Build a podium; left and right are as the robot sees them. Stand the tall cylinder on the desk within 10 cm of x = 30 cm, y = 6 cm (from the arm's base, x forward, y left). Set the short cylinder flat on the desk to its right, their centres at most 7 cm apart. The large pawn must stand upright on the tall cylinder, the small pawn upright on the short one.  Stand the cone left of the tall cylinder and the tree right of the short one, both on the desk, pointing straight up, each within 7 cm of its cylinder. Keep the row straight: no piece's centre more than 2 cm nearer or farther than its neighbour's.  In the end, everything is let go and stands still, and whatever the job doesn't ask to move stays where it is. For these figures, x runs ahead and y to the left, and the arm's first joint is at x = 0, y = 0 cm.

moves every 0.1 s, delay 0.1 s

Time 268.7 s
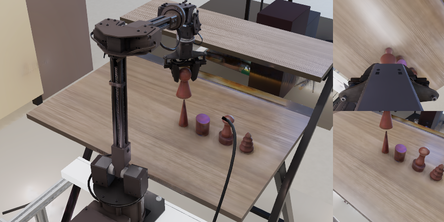C536 R512637472499600500402499481031

R522500488
R513508493
R509516495
R509518494
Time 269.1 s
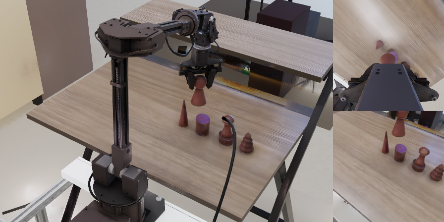C536 R519640467500600501402500482031

R509514495500501500490
R506508496
R504507498
R503508499
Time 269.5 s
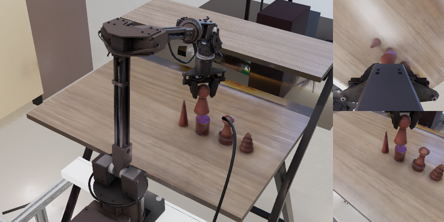C536 R521644466500600501402500483031

R502509499
R502508499
R502505500
R501505500
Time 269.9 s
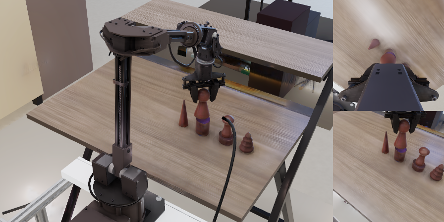C536 R521647466500600501401500483031

R501507500
R501506499
R501503499
hold
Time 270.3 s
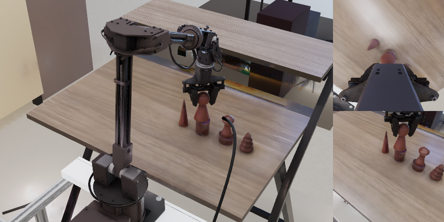C536 R521650466500600501401500483031

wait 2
R501500500500499500520
R501500500500500500520
R501500500500500500517
hold
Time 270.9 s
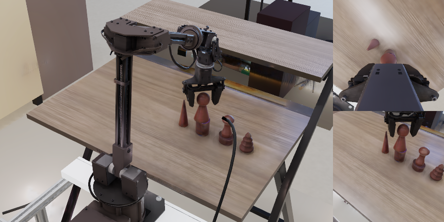C536 R522650466500600501402500482048

hold
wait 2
R500488503
R498476506501500499500
R496472516
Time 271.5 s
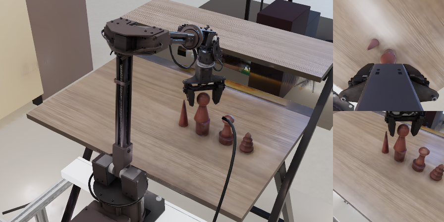C536 R522648466500600501402500482049

R495473525499500499500
R493477528
R491484527
R492489519
